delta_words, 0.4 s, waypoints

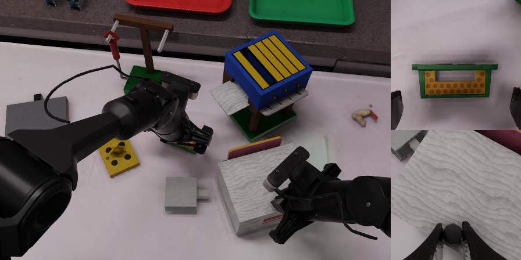R 146 637 239, -37 86 34, 69 1 73, 17. L -35 694 405, 14 94 31, 92 0 -40, 99. Camera 752, 0 86 51, 100 0 0

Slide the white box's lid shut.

R left 1 away 2 tipaway 0 close 17 L tipaway 0 open 1
